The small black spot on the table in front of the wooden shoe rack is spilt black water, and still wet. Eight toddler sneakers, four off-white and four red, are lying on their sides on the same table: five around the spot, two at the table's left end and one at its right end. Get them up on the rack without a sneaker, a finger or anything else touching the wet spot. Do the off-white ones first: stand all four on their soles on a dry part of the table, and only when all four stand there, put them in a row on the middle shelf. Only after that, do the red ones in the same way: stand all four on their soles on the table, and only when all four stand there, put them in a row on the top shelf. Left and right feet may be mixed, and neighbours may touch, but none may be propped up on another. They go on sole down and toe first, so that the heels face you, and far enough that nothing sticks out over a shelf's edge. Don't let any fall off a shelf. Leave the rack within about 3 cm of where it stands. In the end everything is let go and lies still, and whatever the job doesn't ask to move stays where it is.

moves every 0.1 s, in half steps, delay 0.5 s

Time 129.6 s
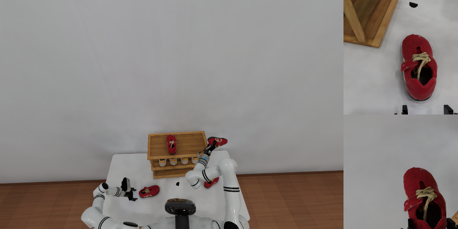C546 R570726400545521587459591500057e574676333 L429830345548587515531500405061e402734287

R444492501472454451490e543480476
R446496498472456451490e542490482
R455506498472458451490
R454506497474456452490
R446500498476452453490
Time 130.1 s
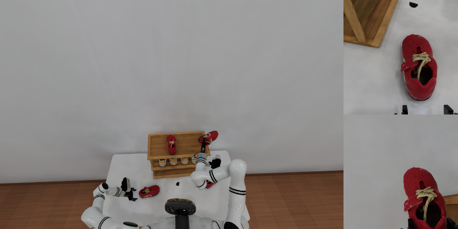C546 R554725401520533592517592464057e581668328 L429830345548587515531500405061e402734287

R447502496476452453490e507498495
R448504494475454454490e497504505
R460518494475456454490
R456518492476454457490
R457514495478458461490
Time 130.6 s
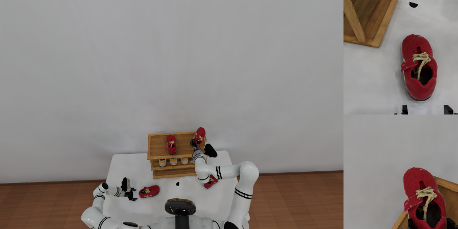C546 R541727399501553585574556464057e587664323 L429830345548587515531500405061e402734287

R463518493482464467490
R474528493487476479490
R484532496492488489490
R494526499497494494490
R498520499
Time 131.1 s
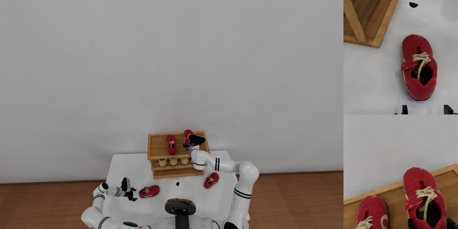C546 R530731398495572569599511496057e585664324 L429830345548587515531500405061e402734287

R500508500
hold
hold
hold
R500500500502500501514 L509502500
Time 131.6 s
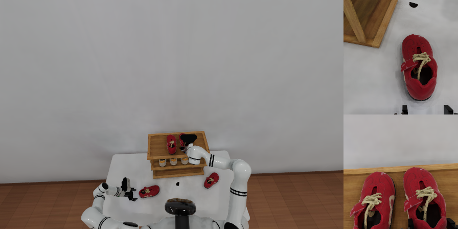C546 R526737397495577564600500508057e580666326 L429830345548587515531500405061e402734287

L519504503500498500500
R501498489 L533508507
R503496479 L539510508
R503490461 L540510511
R504486447 L534508512
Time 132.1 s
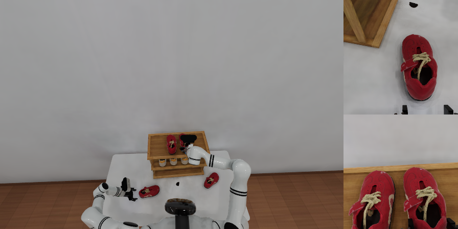C546 R526737397495577564600500508057e580666326 L430830346548587516531500405061e402734287

R508482440498502499500 L526504507
R512482441498506499500 L518502505
R523518442499514497500 L507502504500500500460
R532556442496522495500 L502500501500500500460
R540594444492528493500e460526531 L500500500500500500460
